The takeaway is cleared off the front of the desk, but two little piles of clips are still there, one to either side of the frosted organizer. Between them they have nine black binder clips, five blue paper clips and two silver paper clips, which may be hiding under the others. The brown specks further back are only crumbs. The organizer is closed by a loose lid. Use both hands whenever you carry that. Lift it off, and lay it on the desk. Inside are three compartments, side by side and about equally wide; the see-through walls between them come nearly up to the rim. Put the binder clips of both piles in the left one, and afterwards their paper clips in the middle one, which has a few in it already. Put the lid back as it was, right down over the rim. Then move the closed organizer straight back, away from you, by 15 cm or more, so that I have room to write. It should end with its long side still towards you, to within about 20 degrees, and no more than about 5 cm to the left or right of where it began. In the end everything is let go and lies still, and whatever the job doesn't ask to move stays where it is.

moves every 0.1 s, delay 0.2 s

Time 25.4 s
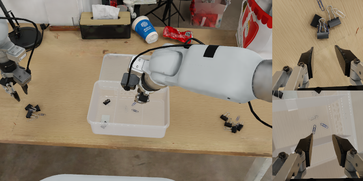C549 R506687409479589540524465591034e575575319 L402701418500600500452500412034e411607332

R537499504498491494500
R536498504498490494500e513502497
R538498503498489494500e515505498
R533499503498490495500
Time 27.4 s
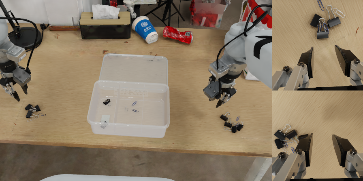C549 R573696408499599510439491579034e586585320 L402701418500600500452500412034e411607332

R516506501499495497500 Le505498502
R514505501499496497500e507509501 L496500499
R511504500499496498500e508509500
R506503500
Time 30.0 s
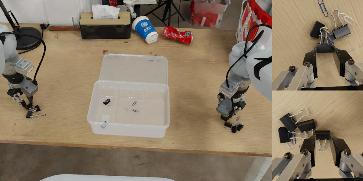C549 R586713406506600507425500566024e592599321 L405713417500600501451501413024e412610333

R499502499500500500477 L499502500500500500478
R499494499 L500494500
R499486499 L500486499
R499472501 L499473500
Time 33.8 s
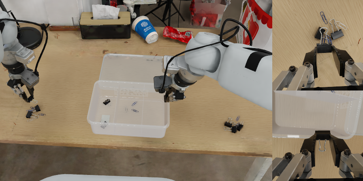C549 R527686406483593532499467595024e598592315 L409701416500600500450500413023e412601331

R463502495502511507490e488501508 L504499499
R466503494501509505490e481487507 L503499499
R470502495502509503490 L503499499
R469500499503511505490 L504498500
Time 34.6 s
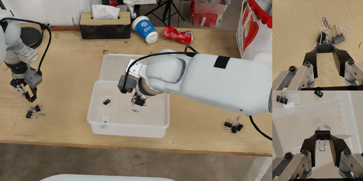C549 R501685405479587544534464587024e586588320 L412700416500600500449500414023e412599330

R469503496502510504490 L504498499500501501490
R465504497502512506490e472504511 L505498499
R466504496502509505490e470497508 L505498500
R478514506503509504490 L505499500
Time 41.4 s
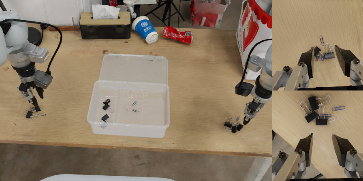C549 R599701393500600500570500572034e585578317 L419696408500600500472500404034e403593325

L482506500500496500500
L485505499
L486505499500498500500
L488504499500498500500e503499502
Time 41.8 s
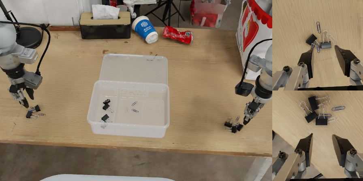C549 R599701393500600500570500572034e585578317 L411698409500600501477501403034e401595324

L490504500500498501500e504499502
L489502501500498502500
L492501501
L492503500499498500500
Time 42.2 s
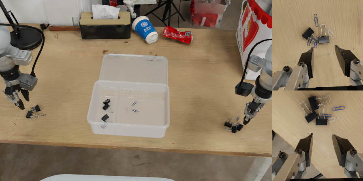C549 R599701393500600500570500572034e585578317 L407700409500600501480501402034e401595324

L494503499
L497502500
hold
hold
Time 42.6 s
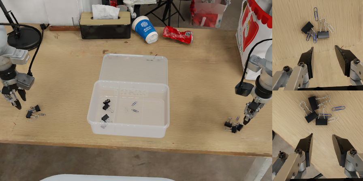C549 R599701393500600500570500572034e584578317 L404700409500600500482500402034e401596324

hold
R497509502 L504509499
R494517504500499500500 L507517498
R492523504 L508523497
R493523504 L506524497
R496520502 L503521497
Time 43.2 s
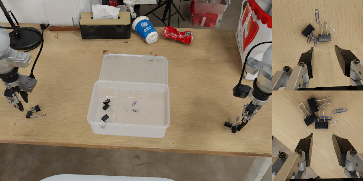C549 R598705394500600500569500572034e584581318 L406704409500600500482500402034e401597325

R497516501 L501517498
R498511501 L501512499
R499508501 L500509499
R499503501500499500465 L499504500501500500466
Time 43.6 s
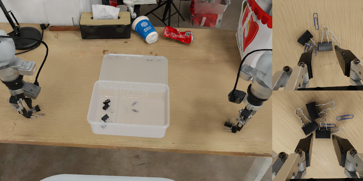C549 R597712395500600500569500572034e584585321 L407712408500600500482500402034e402601326

R499501501500499500465 L499502500500500500466
R499500500500500500476 L499501498500500500477
R499500500500500500476 L499501499500500500477
R499500500500500500476 L499501499500500500477
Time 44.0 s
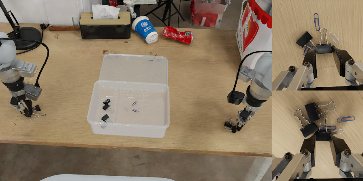C549 R597714395500600500568500573024e584587321 L407713409500600500482500402024e402601326

R499493500 L499494499
R499485500 L499486499
R500472500 L499472500
R501465500 L499463501
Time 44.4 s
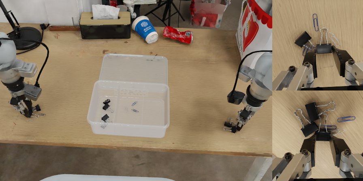C549 R596712395500600500569500573024e583586321 L407712408500600500482500402024e402601326

R501476501 L499475502
R501491501 L500491502
R501500498
R501500498
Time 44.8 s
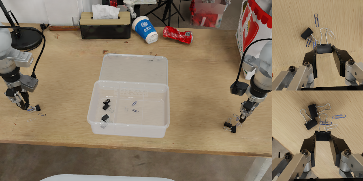C549 R596702395500600500568500573024e583580318 L407702408500600501482501402024e401596324

hold
hold
hold
hold
hold
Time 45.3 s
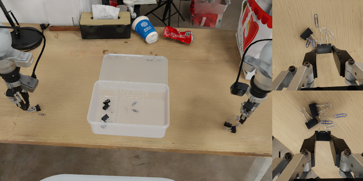C549 R596703395500600500568500573024e583580318 L407702408500600500482500402024e401595324

R497499500 L513495498
R494498501 L528490497500499500490
R492498502501500500490 L533488497
R489497502502500501490 L535488498500500500490
R486496501502499501490 L535488497
R486496501502499501490 L538487497500500500490
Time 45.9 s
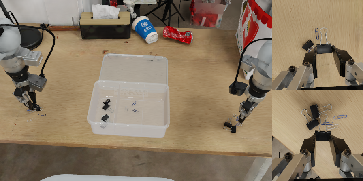C549 R595702395501600501569499573024e582579318 L416699406500600500484500401024e402592324

R484496502502500501490 L537487497500499500490
R483496502502500501490 L538487496
R483495502502499501490 L537487496501500500490
R482495502502499502490 L537487497
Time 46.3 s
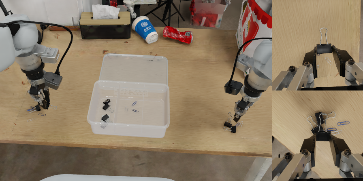C549 R590701396500600503569497573024e582576317 L429695404499600499487499401024e406587324

R481495502503500502490 L537487496500500499490
R480495502503500501490 L537487497500499499490
R479494501502499501490e490490497 L536488496
R478494502503499501490e489490498 L538490496500500500490
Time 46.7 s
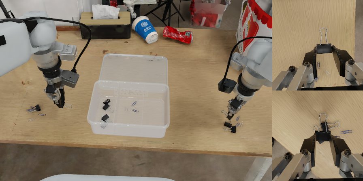C549 R584699397499600507568496573024e581573316 L443690402500600500488500401024e410584324

R481494502503499501490 L537491496
R480494500502500501490 L538494496501499500490
R477494502503500501490 L538495497
R476494502503499501490 L538497495
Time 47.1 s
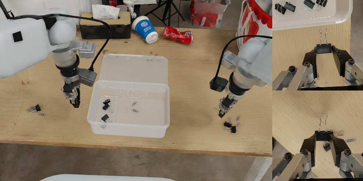C549 R577697398498599510568494573024e578570314 L457687400500600500490500400024e416581326

R476493501503499502490 L536505496500500500490
R474492502503499502490 L534514496500499500490
R477493502503499501490 L529517496
R475494502503499501490 L516524497
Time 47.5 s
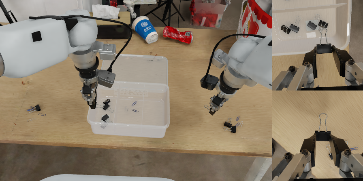C549 R568694399497599515568491573024e576567313 L471688398500600501492501400024e422581327

R473493502504500502490 L507533499
R475493502503499502490 L502533498
R472492501503499502490 L501531498
R467491503505500502490 L501531500
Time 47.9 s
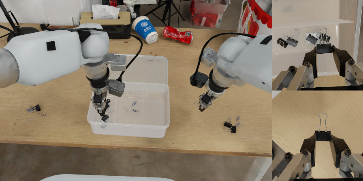C549 R559692400495598520568489573024e574565312 L476698397500600501492501400024e425586331

R461490502505499502490 L501521499499499500514
R460492502505498502490 L501508499499499500512
R474495501503499501490 L501499501500500500510
R477497501502499501490 L501484501
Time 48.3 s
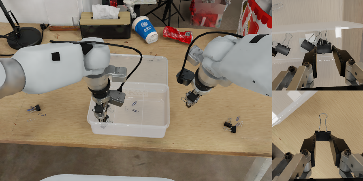C549 R547688402494596526568485572024e571562311 L476707397500600500493500400029e426591333

R474497503504500501490 L502470501
R471497502504499501490e500501501 L502467503
R471498500503499502490e502503502 L498468502501498500500
R469499502503499503490 L494466501501495500500
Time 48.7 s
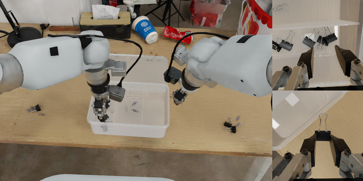C549 R537687403493595531568482571024e568561311 L476700397500600499493499400035e426588331

R471501500503499502490 L493467503501495500500
R467501501504499501490 L483479506500494500500
R463501501504499502490e498507507 L471490508500492500500
R462501501504499502490e501510508 L465495510501491500500
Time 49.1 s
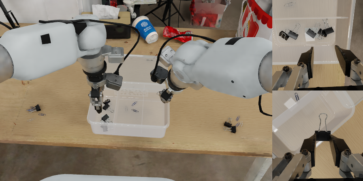C549 R527686405491593536568479571024e567562312 L474689397500600500499500400035e424582328

R463501501504499503490 L466497509501492500500e491494494
R461501501504499503490 L466499509500492500500e494495495
R462501500504499502490 L463500510500492501500
R462501501504499502490e497514511 L465503509500492500500
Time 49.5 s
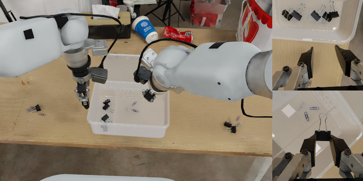C549 R513685407489590542568475569024e565565314 L462687401500600500510500400035e419581327

R461501502505499502490e501518513 L466507508500492500500
R462501501504499503490 L467510507500492500500
R462500502504499503490 L467510507500492500500
R461499504505499502490 L466511508500492500500e496505501
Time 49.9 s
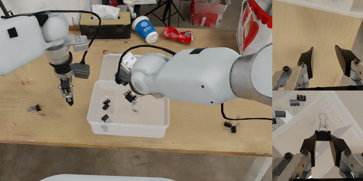C549 R499686408488587548567471568024e562569318 L448689405500600500521500402035e416582326

R463500503505500502490e495521513 L467511508500492500500e498504501
R468509507505500502490e500530518 L464511509500492501500
R472519511503500503490 L465511508500492500500
R477522512503499503490 L466511507500492500500
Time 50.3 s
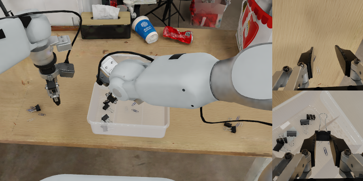C549 R486686411486582555567467566024e557574322 L436693408500600500531500405035e413585326

R483523514503499502490e497535515 L467511507500492500500
R492528516e502541516 L466512508500492500500
R495528513 L469510507500493500500
R496525514 L470510507500493500500
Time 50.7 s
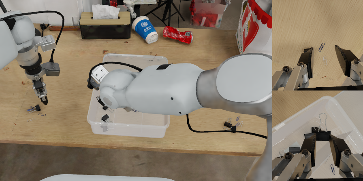C549 R478694416484579559566465566024e555586328 L423697411500600500541500409035e411590327

R494525515 L470510508500492500500e502514505
R497518510500501500514e500525506 L478507505500495501500e502508504
R500507504500501500512e505516504 L489502502
R498500501500501502510
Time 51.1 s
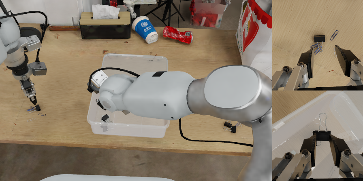C549 R476704421484580558567465566024e553596332 L412701414500600500550500413035e410595329

R500499502
hold
hold
hold
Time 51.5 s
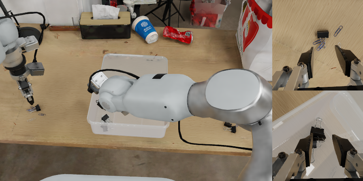C549 R476705422484579559567465565034e555599332 L410701414499600500551500414035e410596329

R502487493
R505474485
R504470484
R506471483498498499500e519482493
R510471481496496498500e520480491
